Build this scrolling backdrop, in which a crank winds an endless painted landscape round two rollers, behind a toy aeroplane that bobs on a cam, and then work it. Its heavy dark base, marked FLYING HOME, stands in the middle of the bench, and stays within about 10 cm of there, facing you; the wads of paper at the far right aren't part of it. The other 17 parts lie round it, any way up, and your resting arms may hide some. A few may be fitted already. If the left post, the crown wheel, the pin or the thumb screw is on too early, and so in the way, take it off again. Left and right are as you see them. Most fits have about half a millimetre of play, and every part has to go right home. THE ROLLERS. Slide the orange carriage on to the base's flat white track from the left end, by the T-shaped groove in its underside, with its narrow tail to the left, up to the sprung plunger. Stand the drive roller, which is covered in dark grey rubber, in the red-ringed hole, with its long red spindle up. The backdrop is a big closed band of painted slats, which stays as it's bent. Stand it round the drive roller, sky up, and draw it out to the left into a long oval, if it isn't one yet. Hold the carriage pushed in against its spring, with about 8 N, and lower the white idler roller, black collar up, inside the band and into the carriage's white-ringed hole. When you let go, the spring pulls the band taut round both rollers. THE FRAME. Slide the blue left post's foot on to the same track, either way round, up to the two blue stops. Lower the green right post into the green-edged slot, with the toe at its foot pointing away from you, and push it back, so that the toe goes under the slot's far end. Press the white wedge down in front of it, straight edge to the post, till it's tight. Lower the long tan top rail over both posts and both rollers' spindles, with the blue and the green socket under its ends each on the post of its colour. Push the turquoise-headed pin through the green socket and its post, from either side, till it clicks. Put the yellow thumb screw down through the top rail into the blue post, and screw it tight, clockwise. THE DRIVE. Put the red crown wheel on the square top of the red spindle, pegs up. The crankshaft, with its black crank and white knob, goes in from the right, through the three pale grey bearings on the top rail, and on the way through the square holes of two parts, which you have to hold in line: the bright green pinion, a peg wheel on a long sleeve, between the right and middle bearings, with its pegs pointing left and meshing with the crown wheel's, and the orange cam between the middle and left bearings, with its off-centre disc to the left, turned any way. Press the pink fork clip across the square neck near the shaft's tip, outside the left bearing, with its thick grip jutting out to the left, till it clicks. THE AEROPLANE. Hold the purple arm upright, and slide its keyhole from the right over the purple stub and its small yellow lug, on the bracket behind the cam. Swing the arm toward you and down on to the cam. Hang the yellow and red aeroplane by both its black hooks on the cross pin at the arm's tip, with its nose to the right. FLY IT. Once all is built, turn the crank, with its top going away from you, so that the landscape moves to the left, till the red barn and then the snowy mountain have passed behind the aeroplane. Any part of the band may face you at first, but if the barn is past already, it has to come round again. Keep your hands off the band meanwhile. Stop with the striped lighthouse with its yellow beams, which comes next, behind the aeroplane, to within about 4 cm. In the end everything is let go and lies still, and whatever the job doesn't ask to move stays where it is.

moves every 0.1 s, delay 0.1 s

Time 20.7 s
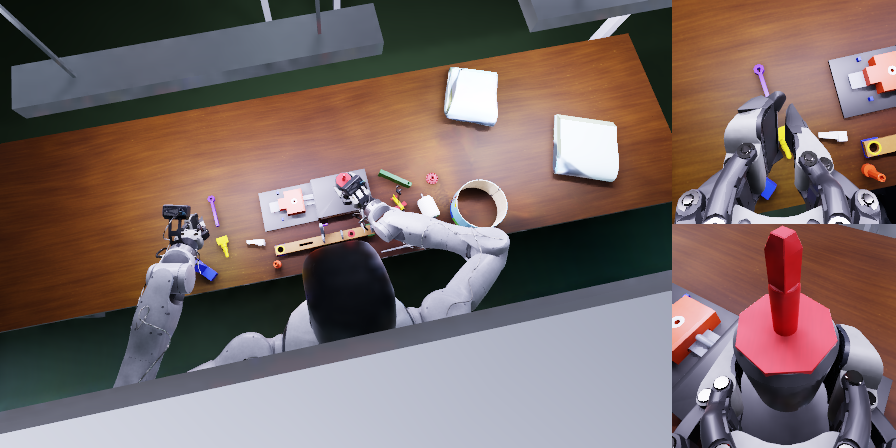C577 R503827366433525570572500569065e612779294 L396785319500563578600500500000e383740192

hold
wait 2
R501502500
R501506500500499500490
R501507499500498499490
R501508499
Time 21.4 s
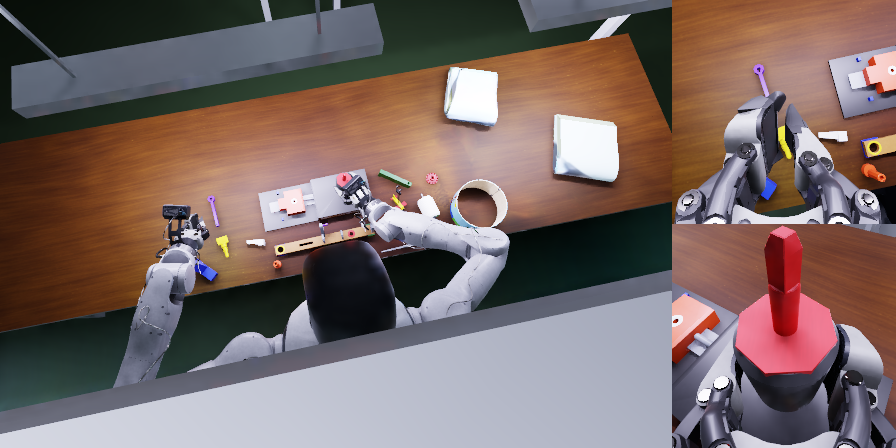C577 R503828367433525570572500569065e612779294 L396785319500563578600500500000e383740192

R500509499
R500508499
R500506499
R501503500
hold
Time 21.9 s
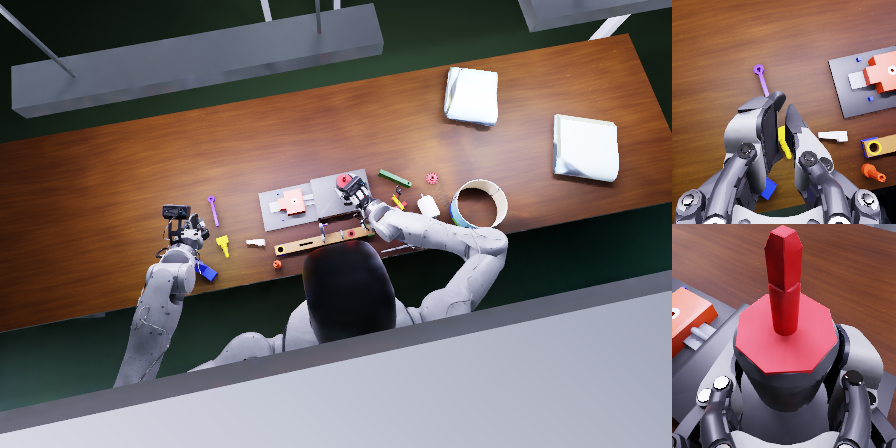C577 R503830367432525569571500570065e611780294 L396785319500563578600500500000e383740192

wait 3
R500505500
R500507500
R500507500
R500507500
R500508500
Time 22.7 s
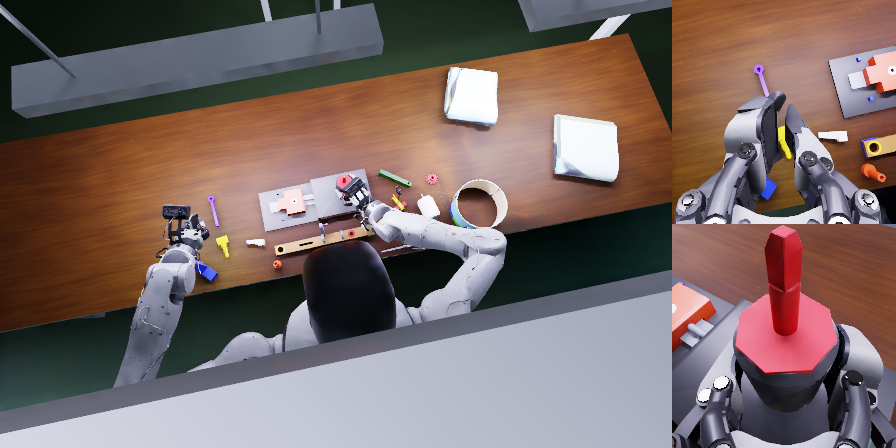C577 R503833367432525569571500570065e611781294 L396785319500563578600500500000e383740192

R500507500
R500504500
hold
hold
hold
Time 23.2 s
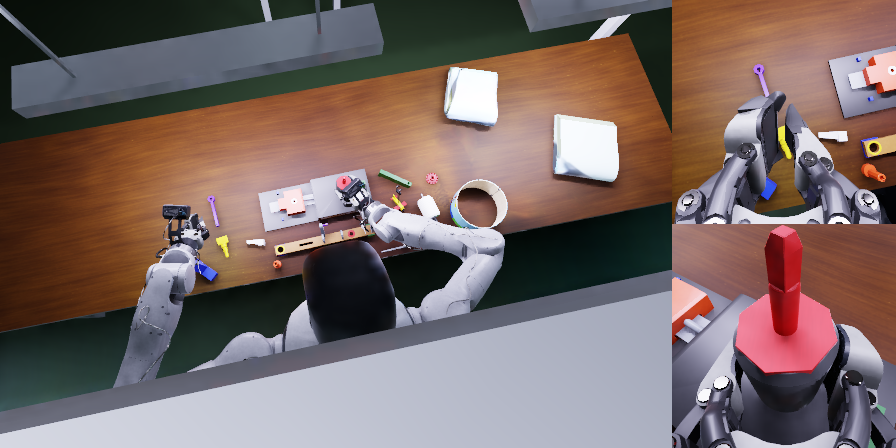C577 R503835367432525569571500570065e610782294 L396785319500563578600500500000e383740192

R501500500500500500518
R501500500500500500518
R500500499500500500513
hold
hold
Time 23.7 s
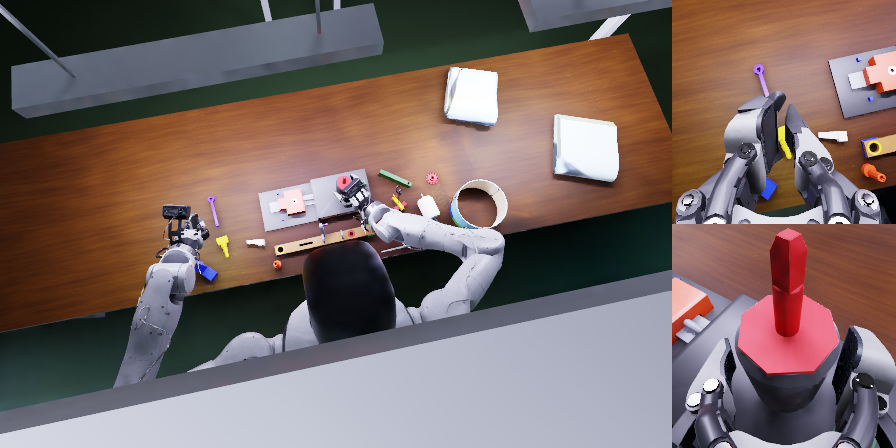C577 R503835367432525569571500570082e611782294 L396785319500563578600500500000e383740192

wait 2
R509497490
R518494481
R524493477
R525493477
R533490469499499498494
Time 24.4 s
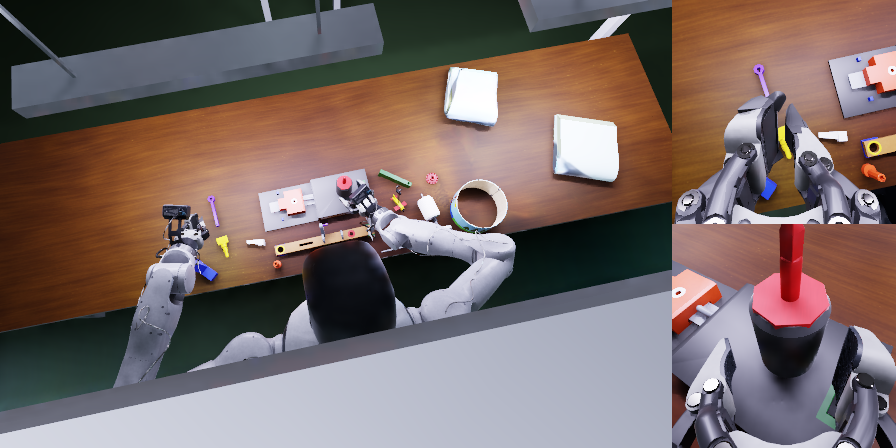C577 R510832359432525569571500570082e618778288 L396785319500563578600500500000e383740192

R541487461497497495494
R549488463495496493491
R554488468496496492494
R558490473496496491490
R559492474495496491493
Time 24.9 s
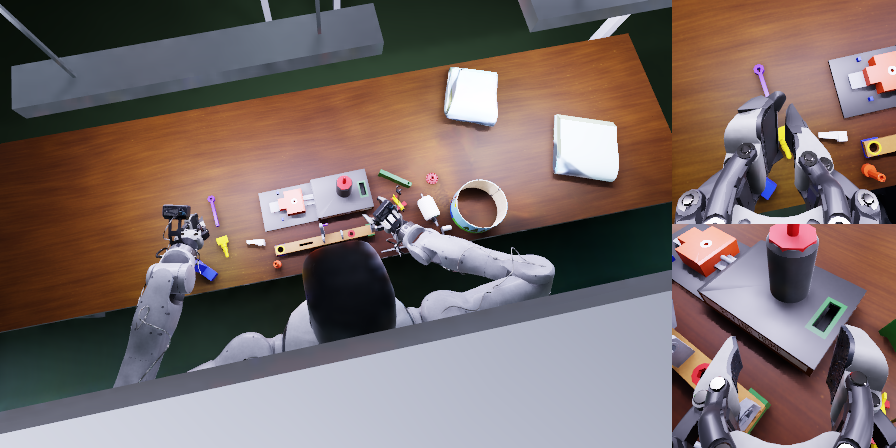C577 R531827340429536561565498576070e634762269 L396785319500563578600500500000e383740192

R561492478496497491490
R562492479496496491493
R563493482496496490490
R564494484496496489493e496463462
R565495486495496489490e493466471
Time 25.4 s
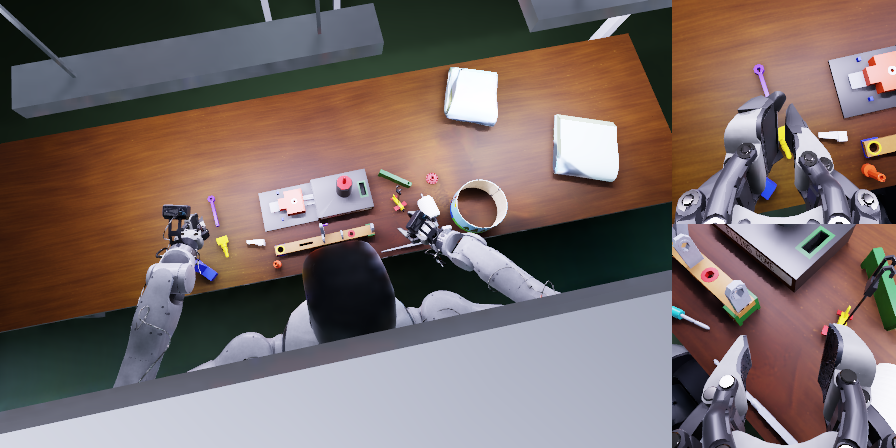C577 R560824327430552549555496583055e639745243 L396785319500563578600500500000e383740192

R565499485494495489493
R565499488495495489490
R565499491495495489493
R565500494495495489500
R565501496495494489500
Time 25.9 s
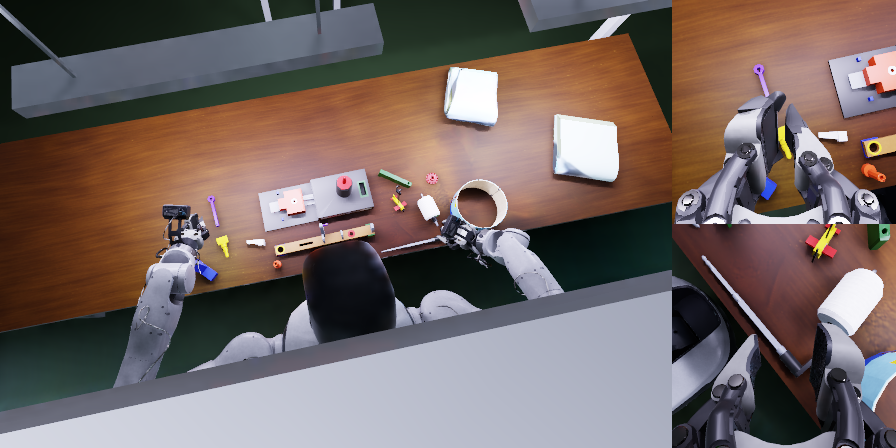C577 R588823319435568535545496589041e636734233 L396785319500563578600500500000e383740192

R564502499495494489500e500493513
R562503503495494489500e501495521
R557509506494494490500
R552510513495495491500
R537511516496496493500e498494543
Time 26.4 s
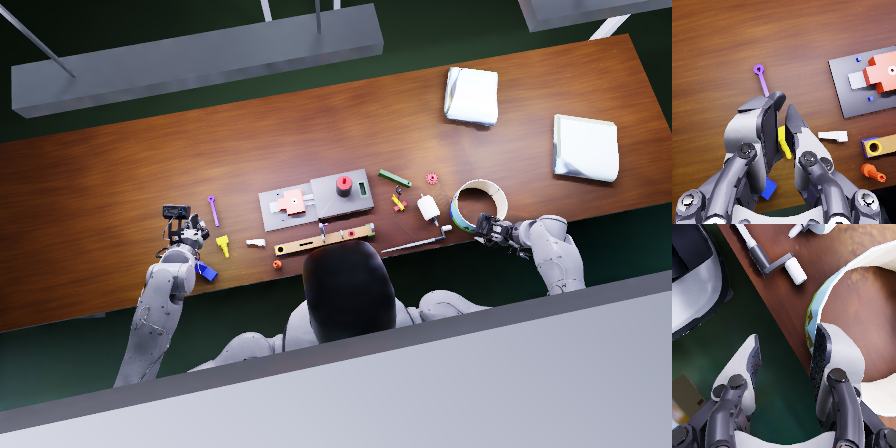C577 R623825319448583520532498595041e636732241 L396785319500563578600500500000e383740192

R526513516495497495500e497498540
R512510508497498497500
R503506501
hold
hold
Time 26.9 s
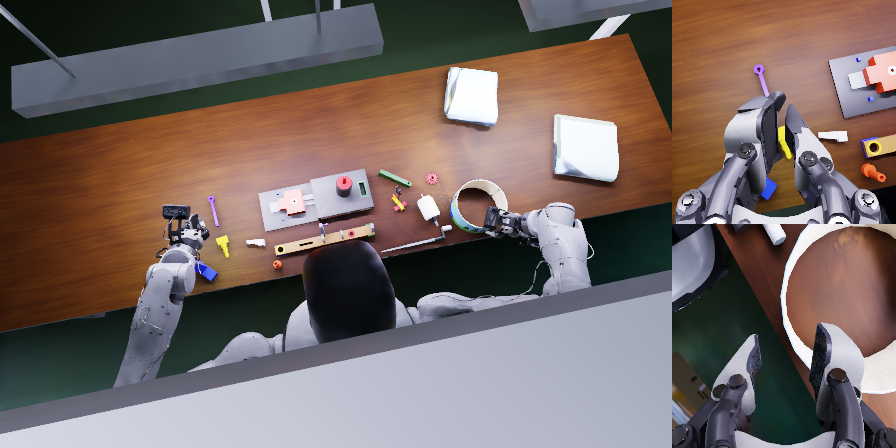C577 R632829324452587514528500596041e636731254 L396785319500563578600500500000e383740192

hold
R492509501
R485519501
R483524500
R485524500e500506513
R486524502e499506515
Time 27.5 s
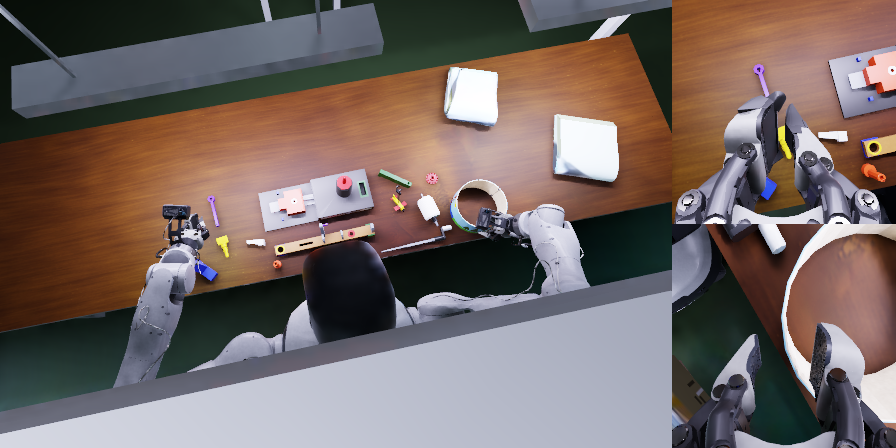C577 R627836325453587515529499596041e636733255 L396785319500563578600500500000e383740192

R487524500
R491515500498500501460
R495505500499500501460
R500500501500500500474
R501500501500500500495
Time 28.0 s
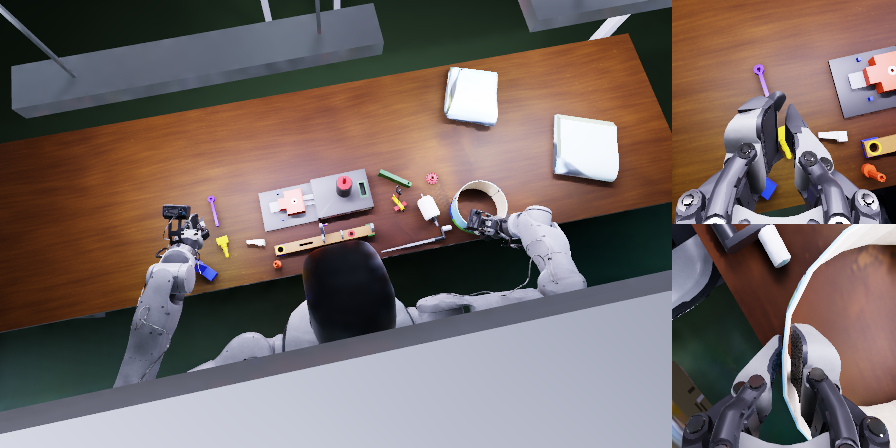C577 R623843325452587514528500596004e636736259 L396785319500563578600500500000e383740192

hold
hold
hold
R499487500
R500475500
R501468501
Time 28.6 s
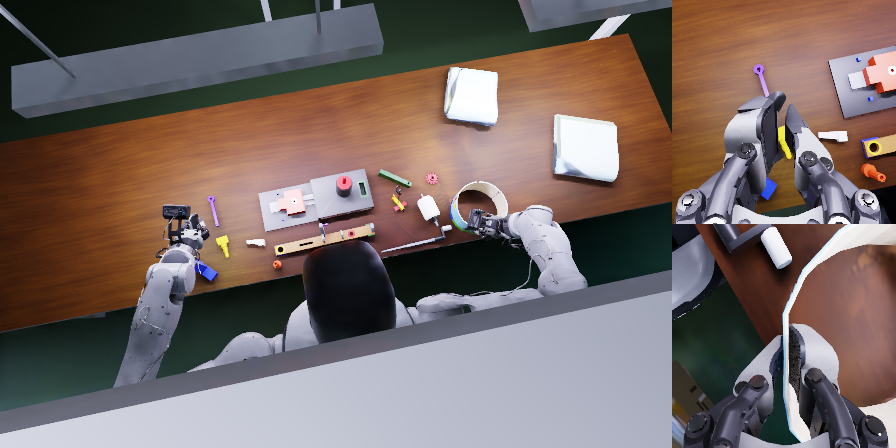C577 R623840325452587513528501596003e636734259 L396785319500563578600500500000e383740192

R501467502e488468503
R501480502e491477505
R504495498
R501501498
hold
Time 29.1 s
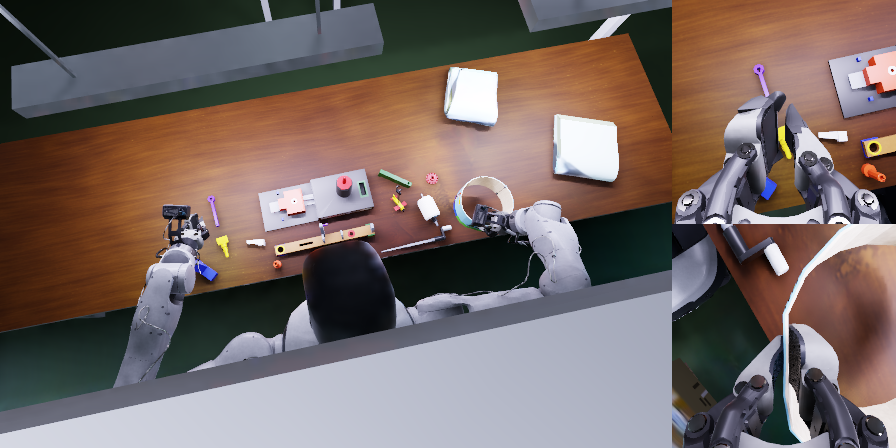C577 R623830326452587514528500596003e632724259 L396785319500563578600500500000e383740192

hold
R482482504500504499498
R463464508500508500498
R450459511501508500498
R448465511501509499498e468454503
R445470509500509499498e465457506
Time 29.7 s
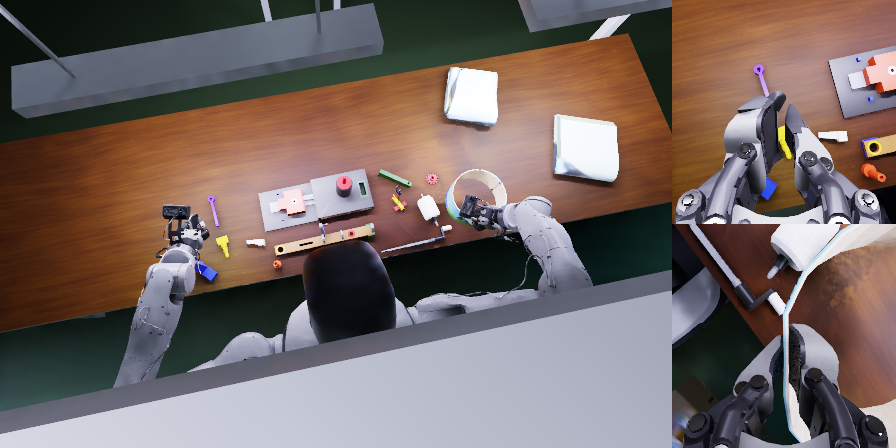C577 R607818330453586521541500591003e626712257 L396785319500563578600500500000e383740192

R446473508499509498498
R443475509499509498498
R442476509499509498498
R441479509499509499498e473480502
R441481510499509499498e477486503
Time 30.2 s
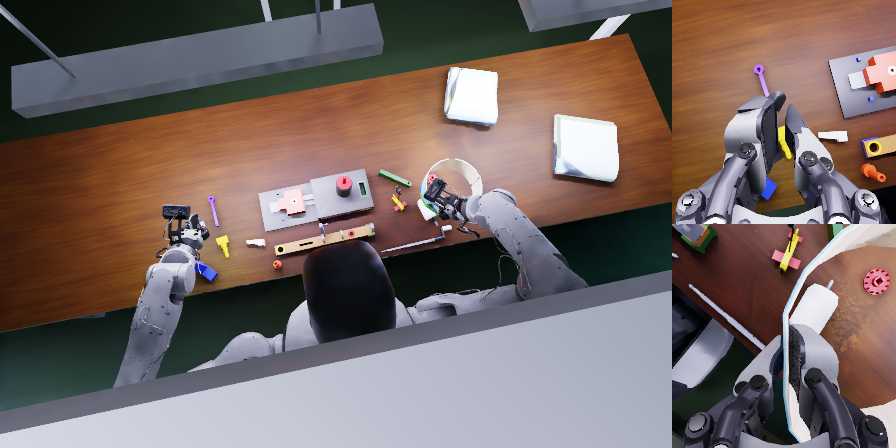C577 R578804336459586530559500581003e608695260 L396785319500563578600500500000e383740192

R438481510500509500498
R438483510500509499498
R438486510500509499498
R438487510500509499498e477495518
R438489510500509499498e477498521
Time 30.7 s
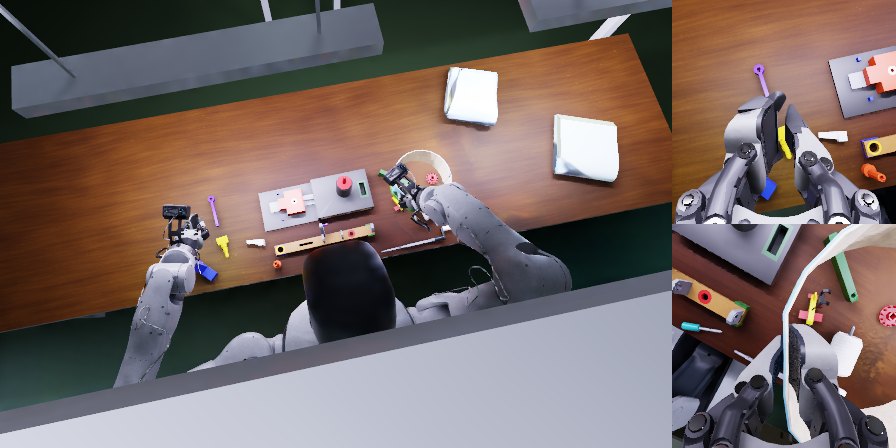C577 R548795343467586538575500566003e593688265 L396785319500563578600500500000e383740192

R435488511500510500498
R435491511499510499498
R435493512500509499498
R435496512500510499498e458507528
R434497512500510499498e457512528
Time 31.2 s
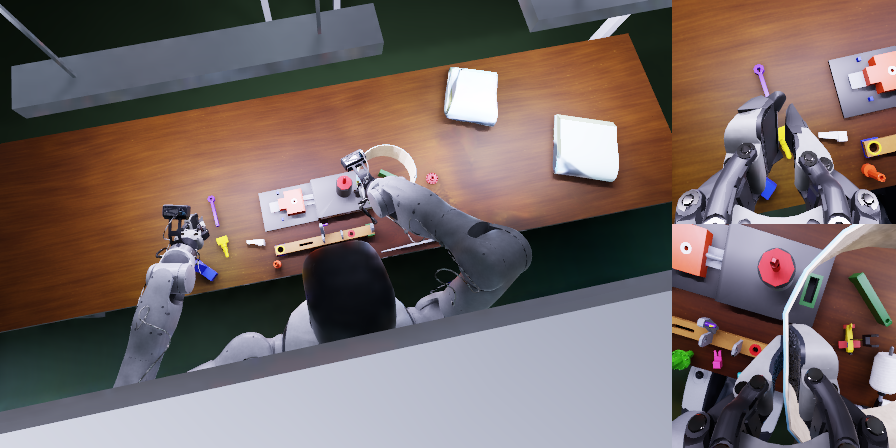C577 R516790350477587544588500547003e575688276 L396785319500563578600500500000e383740192

R432501510500510501498
R433503511500510500498
R438509510500509500498
R441512510500509500498
R456516507500507500498
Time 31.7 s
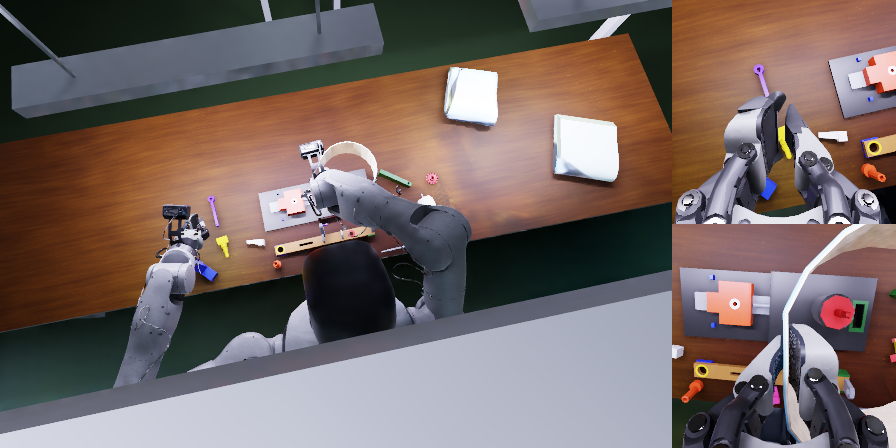C577 R485791356486587548596500527003e552696287 L396785319500563578600500500000e383740192

R466517504500504500498e473524514
R483511501e488515510
R492504499
hold
hold
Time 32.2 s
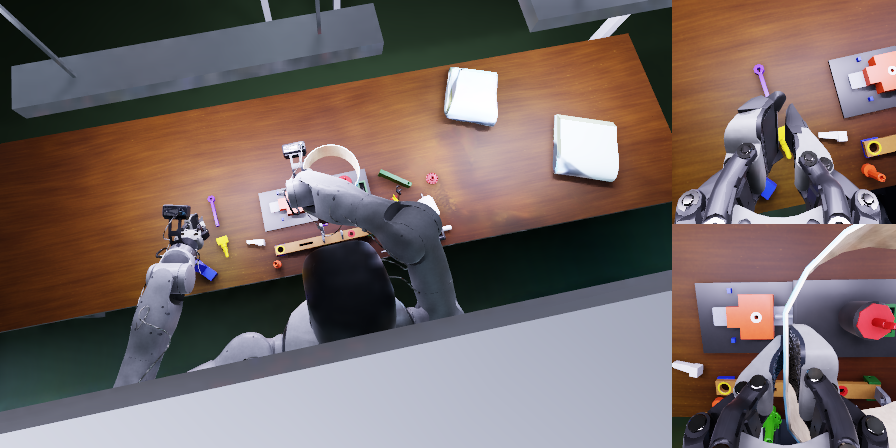C577 R474796357489587549598500522003e541705292 L396785319500563578600500500000e383740192

hold
R500514500
R500529500
R501531497
R501531498
R501534499
R501531498
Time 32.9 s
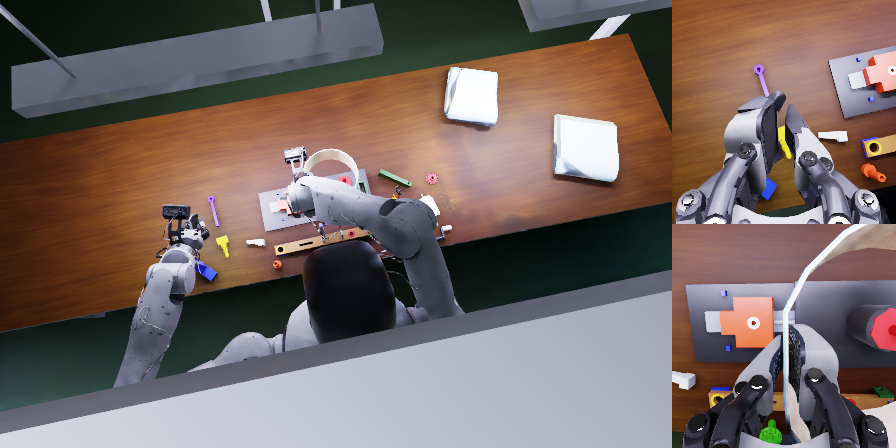C577 R474808358489586550598500522003e539710295 L396785319500563578600500500000e383740192

R501531498e500520514
R500532499e501522515
R501531497
R501524498
R501519500
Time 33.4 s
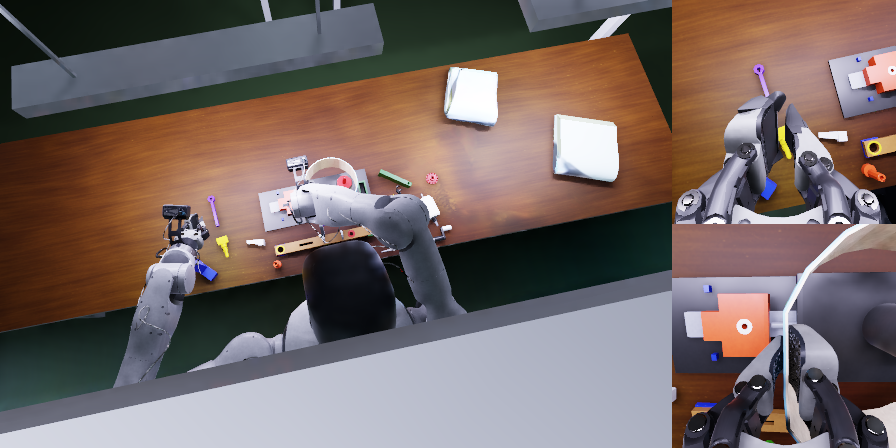C577 R474822358489587549598500522003e538719301 L396785319500563578600500500000e383740192

R500517499
R500514499
R501509500e503508505
R501507500e504508506
R500507500
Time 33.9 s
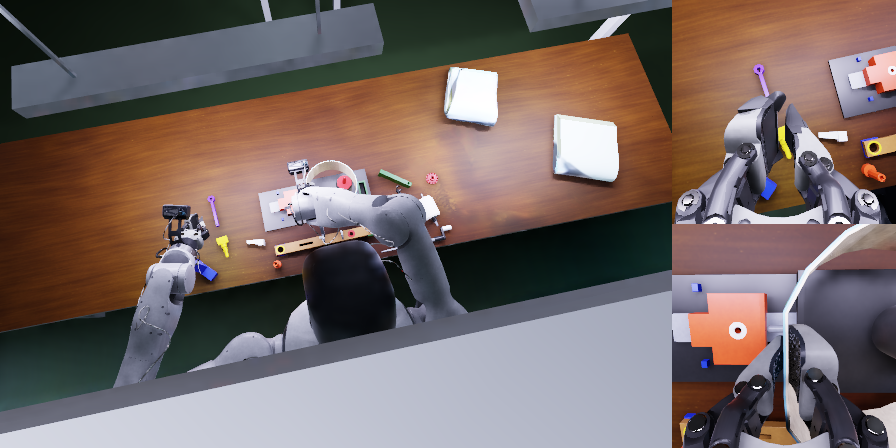C577 R474829358489586549597499522003e537724303 L396785319500563578600500500000e383740192

R500508499
R500508500
R500508500
R500506500
R500504500
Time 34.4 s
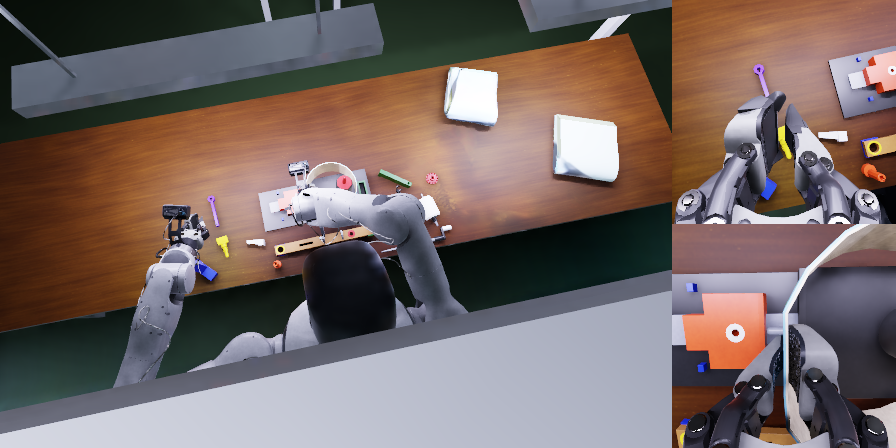C577 R474832358489587549598500522003e537727305 L396785319500563578600500500000e383740192

hold
hold
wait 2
R493500498
R485500497
R481501494
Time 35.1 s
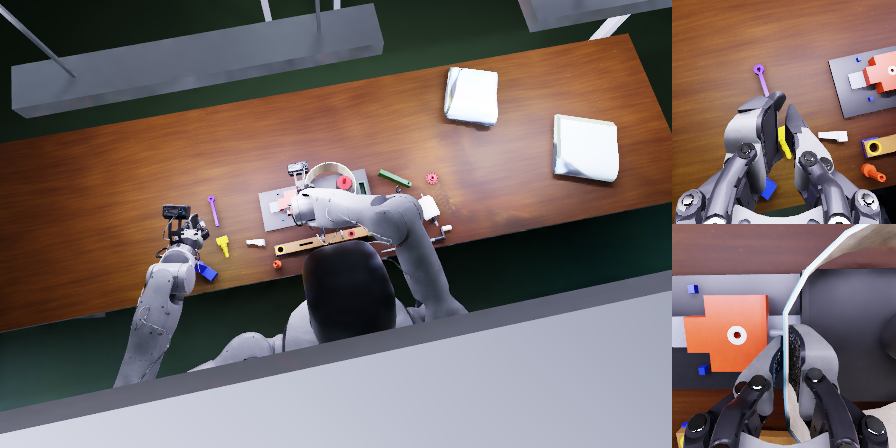C577 R472833358489586549598500522003e536728304 L396785319500563578600500500000e383740192

R480501493
R480501493
R480500494
R482500494e492511499
R484500495e495510500
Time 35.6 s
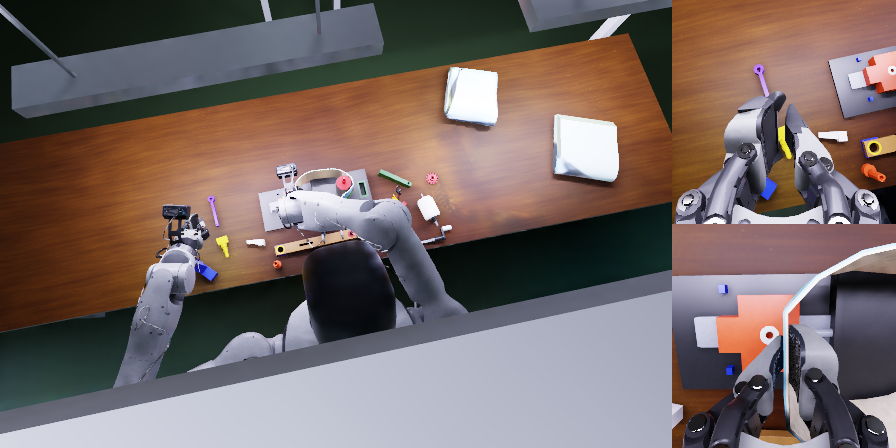C577 R463833356490586549598499522003e530732302 L396785319500563578600500500000e383740192

R487501494
R492501496
R493501496
R491500496
R490500495
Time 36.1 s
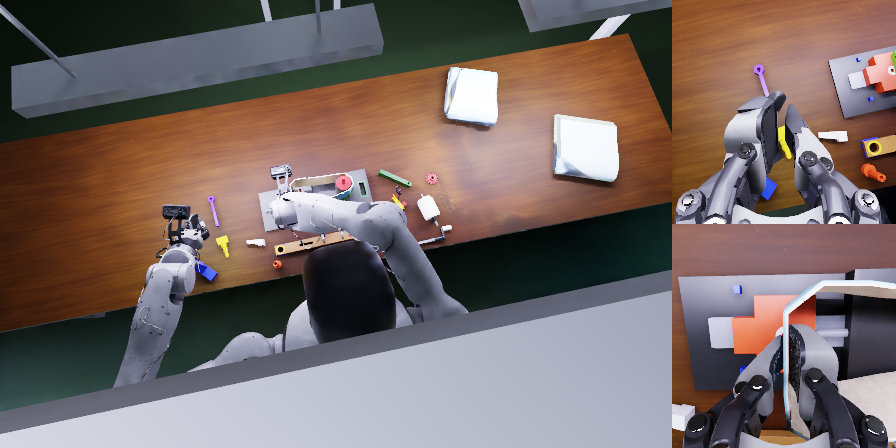C577 R459833355490586549598499521003e527735302 L396785319500563578600500500000e383740192

R488500495
R487500494
R488500494
R490499493
R491499494
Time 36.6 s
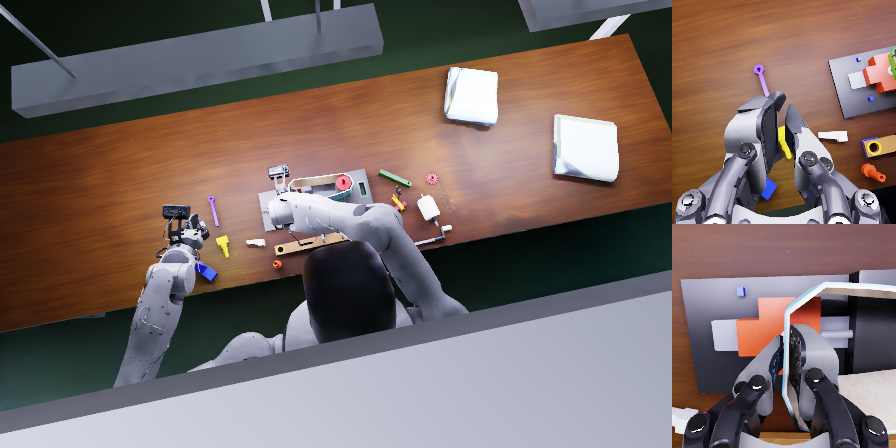C577 R458833355492586550598498520003e525736301 L396785319500563578600500500000e383740192

R491499493
R491499493
R491499494
R491499494
R491499494
R491499494
R491499494
R491499494
R491499494
R491499494
R491499494
R491499494499498502519
R491499494499498502519
R495499496499499501513
hold
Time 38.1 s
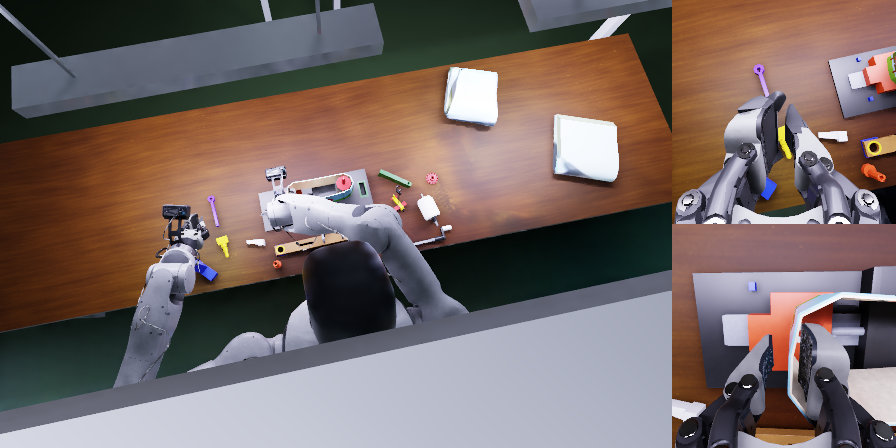C577 R455833353489587549598500522020e525736300 L396785319500563578600500500000e383740192

hold
hold
hold
R502489494
R503478488
R503472486
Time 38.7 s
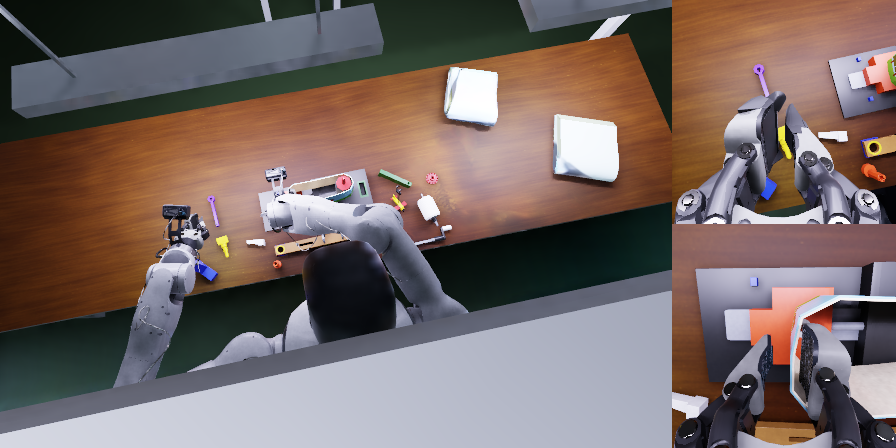C577 R455830351489587548597500522022e527734301 L396785319500563578600500500000e383740192

R504472486
R527478483495509507500
R550484480490518514500
R564490487487522517500
R563493492487523518500e571476508
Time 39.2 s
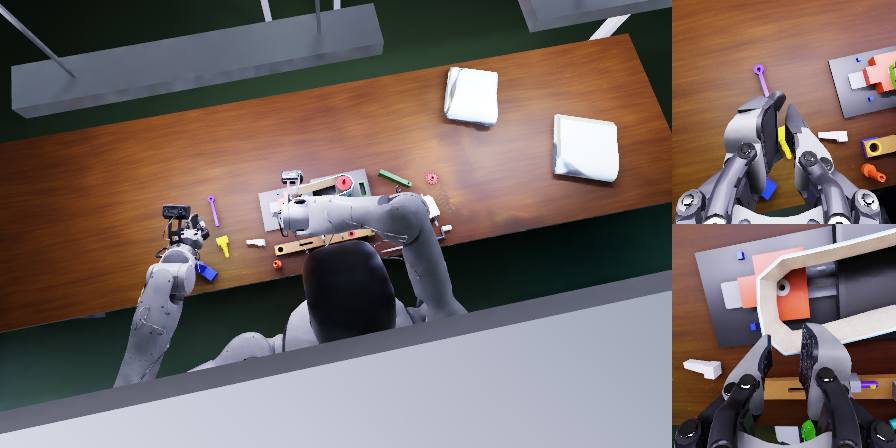C577 R468820342484589542599515505022e544722304 L396785319500563578600500500000e383740192

R564496496489525518500e569481501
R566497500491525516500
R565500498490526517500
R564501498490527517500
R563503496491527516505
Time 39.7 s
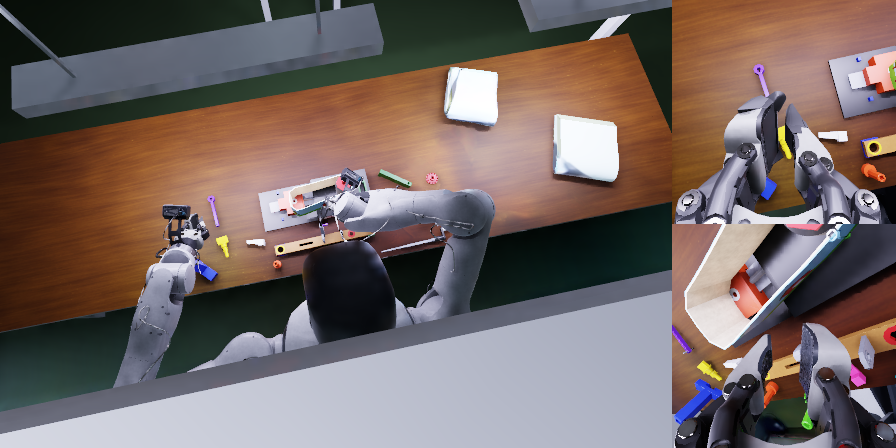C577 R498818340471589535580543458022e581718305 L396785319500563578600500500000e383740192

R563504496491527516505
R562506494491528515500
R562506495491529515500
R560508493491529515500
R559508493491530515500
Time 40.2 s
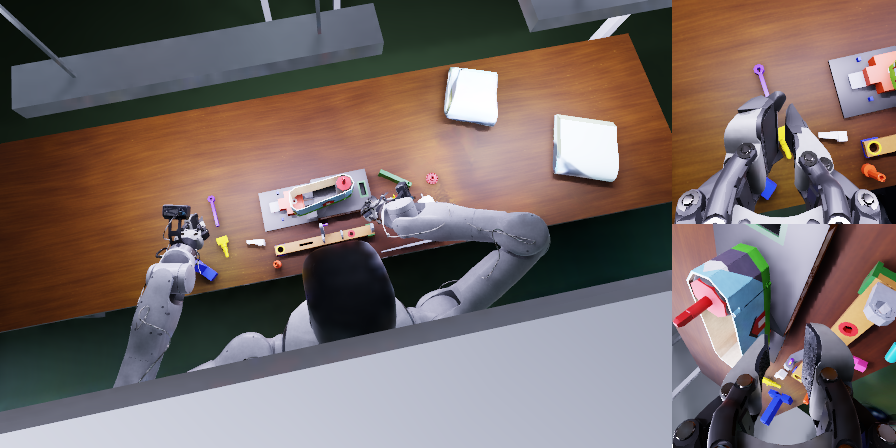C577 R529820339465585539536551422026e616730290 L396785319500563578600500500000e383740192

R557509490491529515500
R555509490491530515500
R551510489491530515500e517630403
R547510489491530517500e492614408
R549511488491533518500e479579418
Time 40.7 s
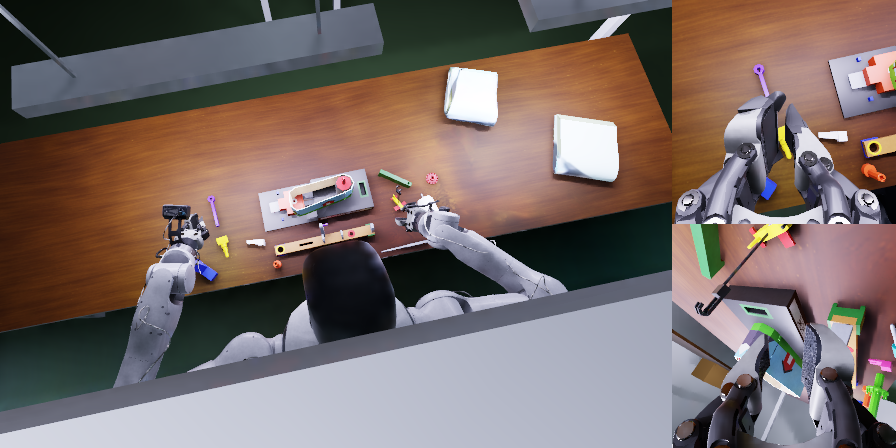C577 R558825335468584544483540410026e636765255 L396785319500563578600500500000e383740192

R550515485490532516500
R548517485489530513500
R547518486488529513500
R543518487488528513500
R541519488488528513500
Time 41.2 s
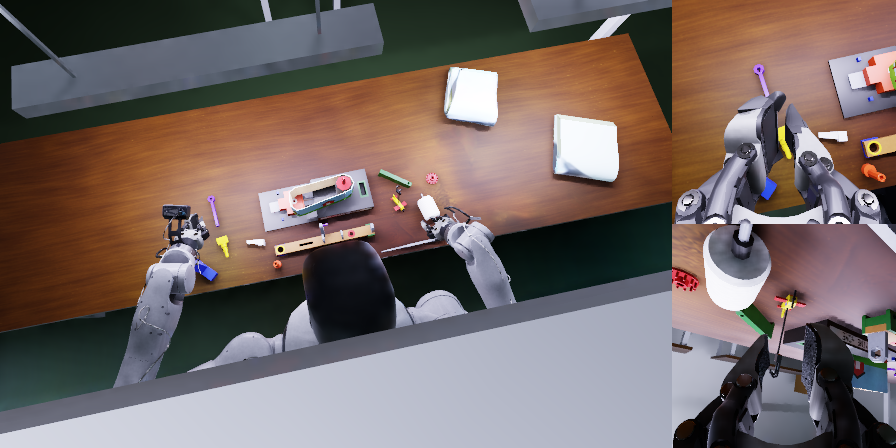C577 R582832329470584545430513430026e627788227 L396785319500563578600500500000e383740192

R533520495489525512500
R527521502490523511500
R513512503495512506500
R502505500498503502500e502498501
R498502499e503496501
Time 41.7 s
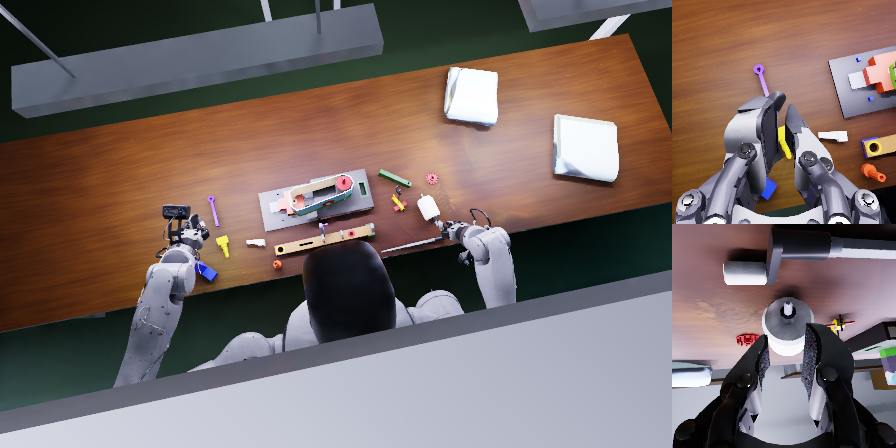C577 R596839328472586543409491459026e623791222 L396785319500563578600500500000e383740192

R499502498
R499501498
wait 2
R496514505
R492526511
R493519508
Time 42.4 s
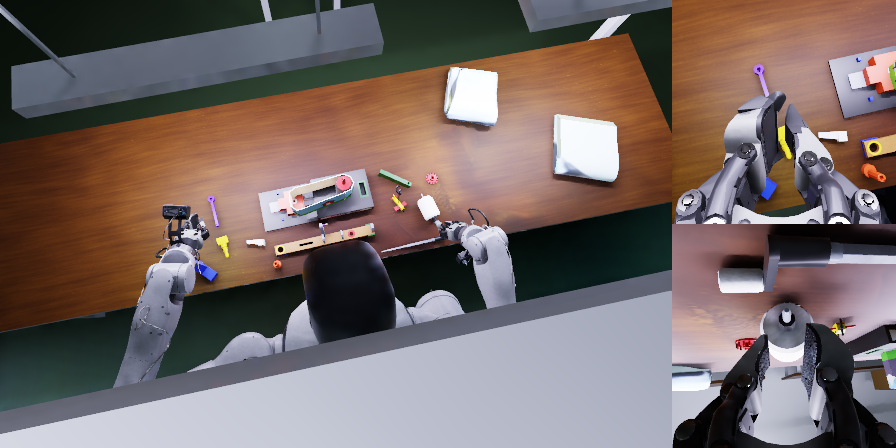C577 R595842329472586543409490459026e624791223 L396785319500563578600500500000e383740192

R494514507
R495516510
R496512506
R499503502501500500474
R500499501501500500474
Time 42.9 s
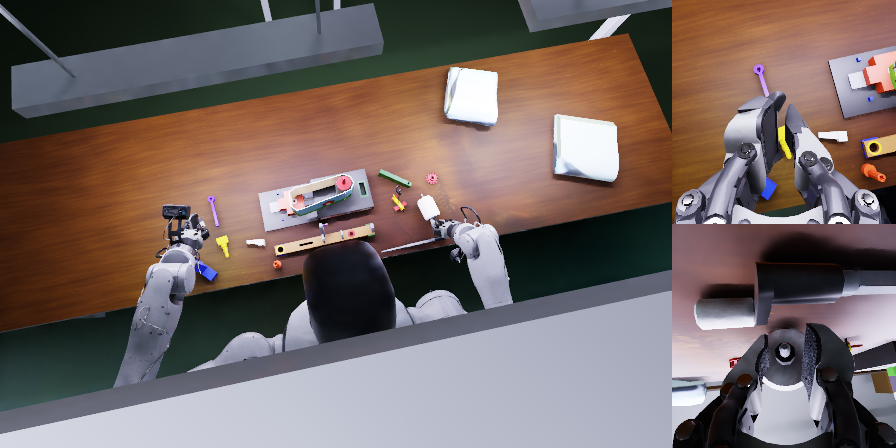C577 R592851332471586542409490459021e625792228 L396785319500563578600500500000e383740192

R500500500500500500485
R500499501500500500485
R500499501500500500485
R500491500
R500482500
R501477502
R501478502
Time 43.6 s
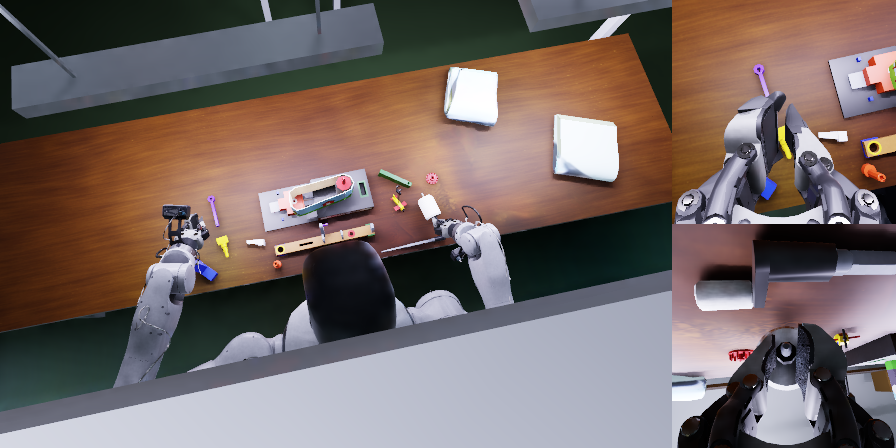C577 R592846332471586542409490459016e625792228 L396785319500563578600500500000e383740192

R501487501
R500495501
hold
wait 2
R494491515512499494490 L515521509493501493500
R488482530525499488490 L529542518487502486500
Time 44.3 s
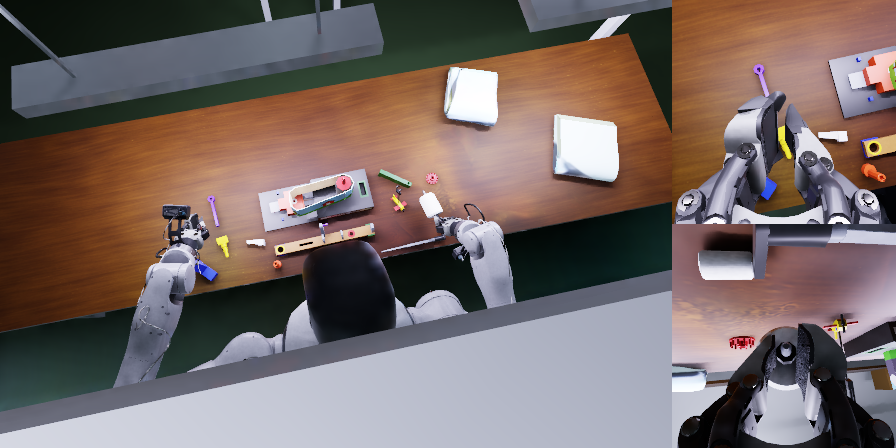C577 R592841334474585546409494459016e625792228 L397786320501564577600498501000e383740195

R479478529528497488490 L538552522484504484500
R477477526527496489490 L536552522483504484500
R475474524527494489490 L536551523483504483500
R473472522527493488490 L535551522483503483500
R470470518526492488490 L535551522483503484500
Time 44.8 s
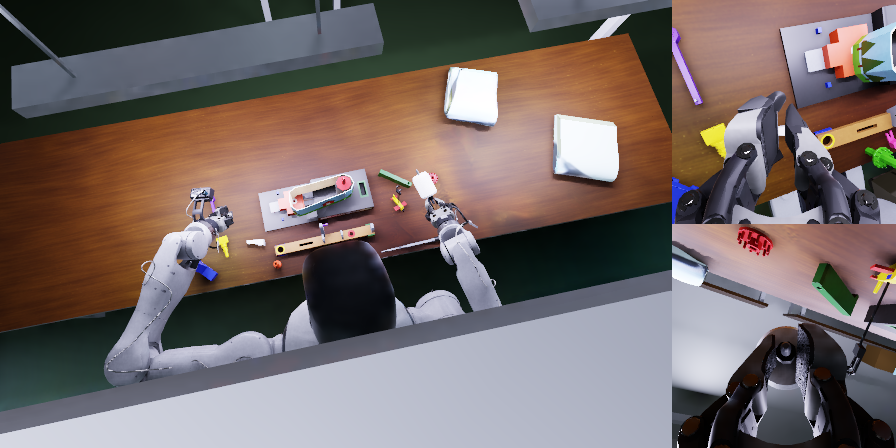C577 R584827350487555582416537461016e622795225 L415810331526579555595469500000e378750221

R468469516526490488490 L535551522484503484500
R465468514526489487490 L535551522484503484500e518538553
R464470511525489486490e498507512 L535552521483502484500e526541553
R462470508524487486490e498507514 L535549521484502484500
R461470506523487486490 L532546520485502485500
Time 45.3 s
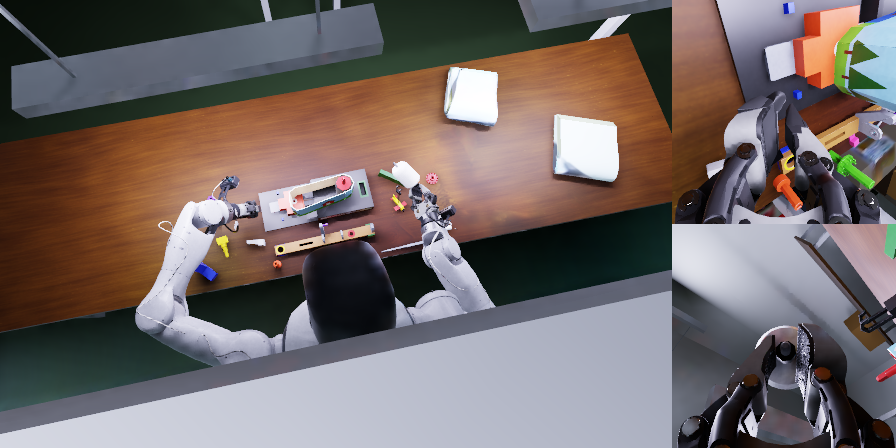C577 R569811357480518596434570473016e622796228 L431833341550581532584445507000e384765246

R460472503523487485490 L525537516488501488500
R458472501523486484490 L519530512490501492500
R457476498522486483490 L509516507495500496500
R456477496521485482490 L504505502
R456481494520485481490
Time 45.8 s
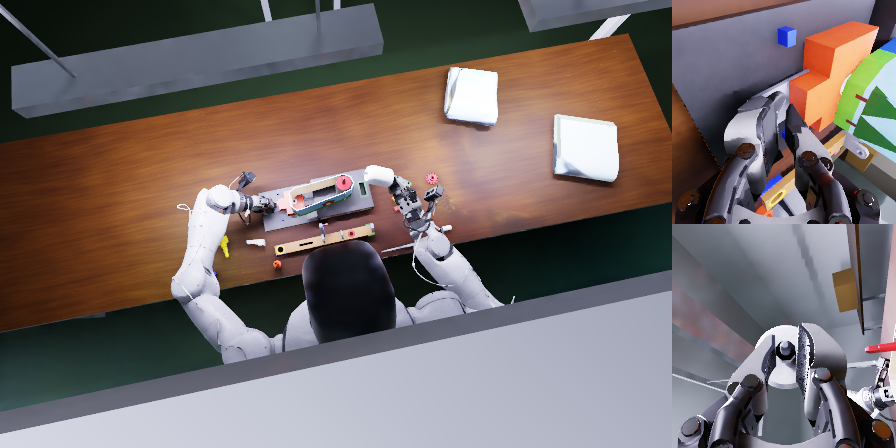C577 R545795358454484587465594499015e623798240 L443850348566574515572433516000e400776265

R457482494520485481490e498503525
R457486492519485480490e497503525
R458489492519486479490
R459493491518487478490
R461495491517487477490
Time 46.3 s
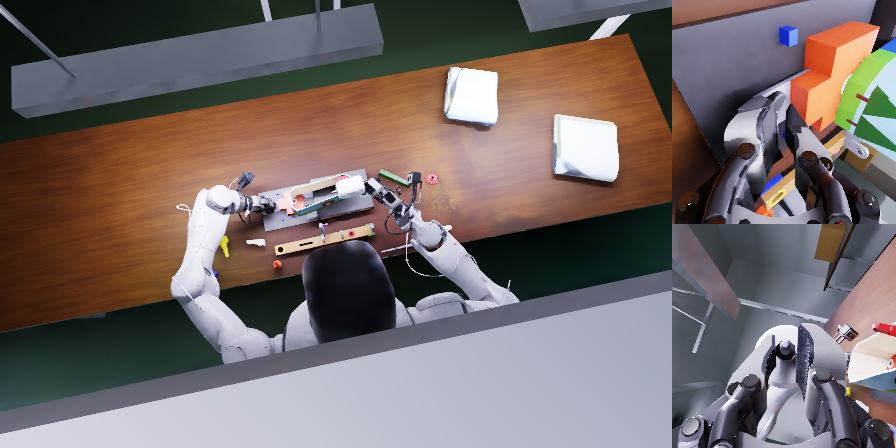C577 R522789353425480563499596528015e622798253 L442850348566574515572433516000e400776265

R463498492516487476490
R465499494516488475490
R463500496517489476490
R461499497518489477490
R454498499519488479490
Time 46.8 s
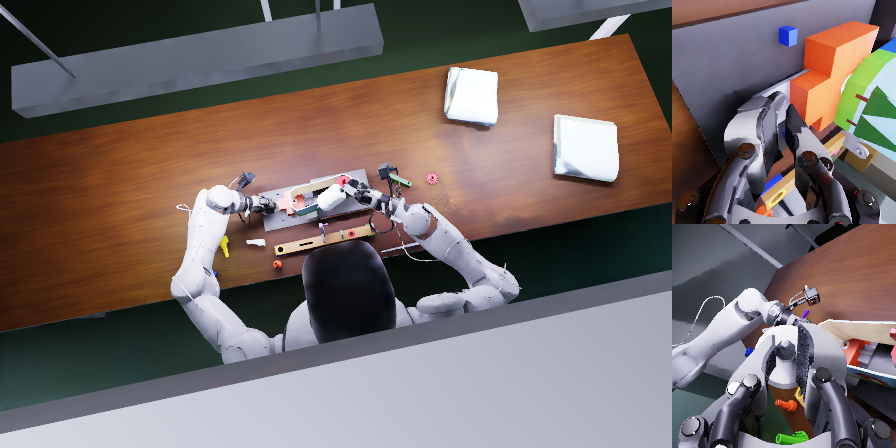C577 R503791348409504542530576558015e618796269 L442850348566574515572433516000e400776265

R449495501520486481490
R449495502519486481490
R452495502520487480490e459496544
R455496502520489479490e459490541
R457496501520490479490
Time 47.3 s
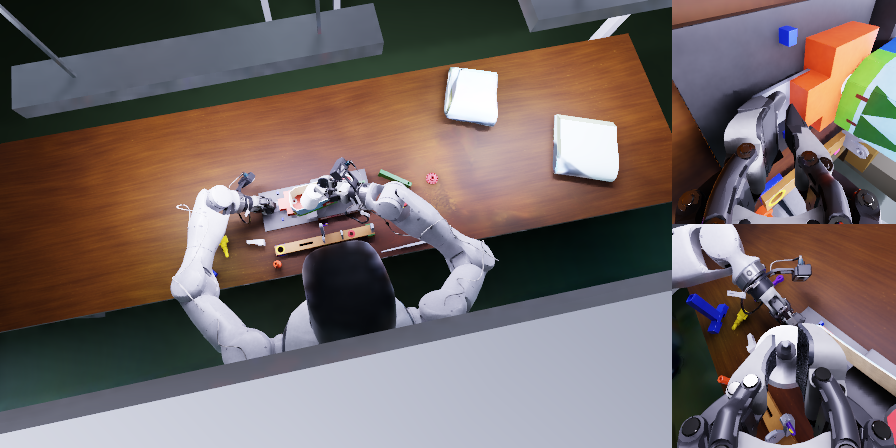C577 R480793349408529526536536586015e602795290 L442850348566574515572433516000e400776265

R462496502520491478490
R465495503520491478490
R478494501512495488490
R490495499503498497490
hold
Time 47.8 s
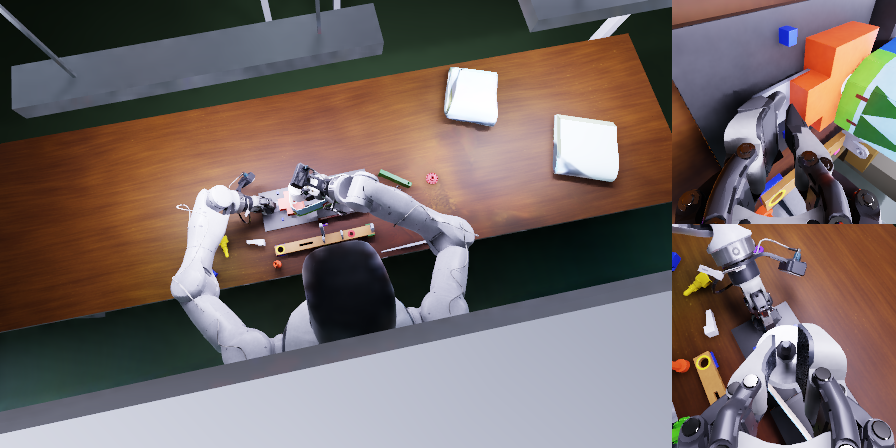C577 R465792350417550526530499595015e587786305 L442850348566574515572433516000e400776265

hold
hold
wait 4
L506500502
L512500503
L516499503
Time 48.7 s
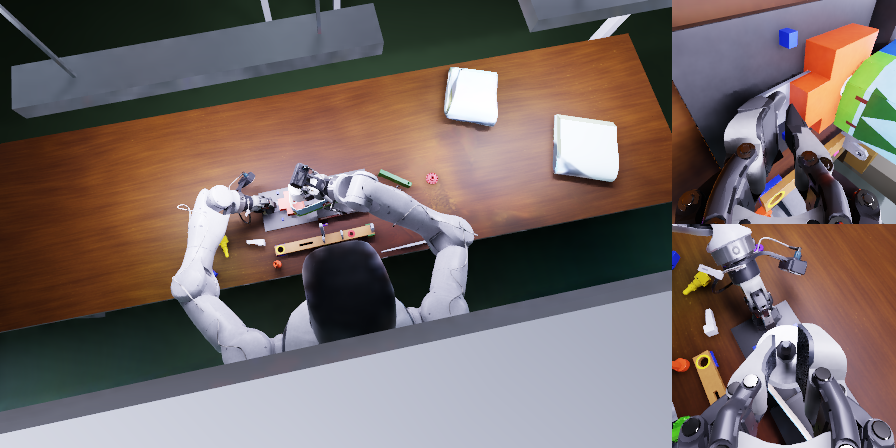C577 R465792350418550526530500595015e586786305 L443850349565574516572433517000e400776265

L514499502
L511500501
L511499501
L513499501
L514499501
